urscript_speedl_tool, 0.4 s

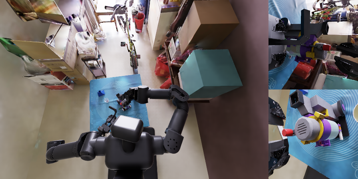R -115 1033 259, -47 87 -17, 38 2 -93, 32. L -212 1142 138, 47 29 83, 88 -6 -47, 12. Camera 1341, -1 94 35, 100 1 0

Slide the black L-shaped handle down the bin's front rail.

speedl(in_tool([0.000, 0.000, 0.000, 0.00, 0.00, 0.00]), a=5) # right
rq_move(151) # right
speedl(in_tool([0.030, 0.109, 0.001, -0.15, 0.18, 0.08]), a=5) # left
rq_move(255) # left
